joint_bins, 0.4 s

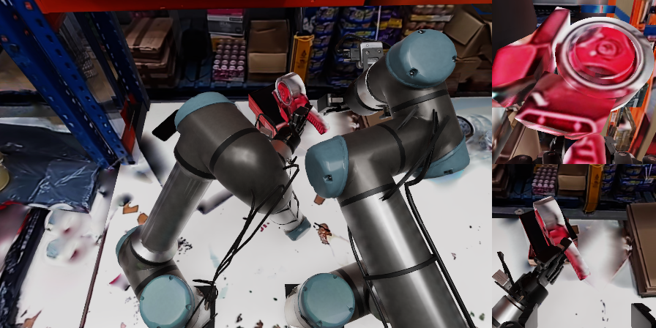R joints -71 -53 -111 -77 81 -165, 375 -238 428, 50 0 -86, 2 -100 1, 87. L joints 35 -52 124 -251 -69 89, 555 -206 227, 83 -55 -1, 2 1 100, 39. Camera -103 -7 950, 54 0 -84, -2 -100 -1

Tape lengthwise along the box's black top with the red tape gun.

128 128 128 128 128 128 254 128 119 129 134 127 130 0
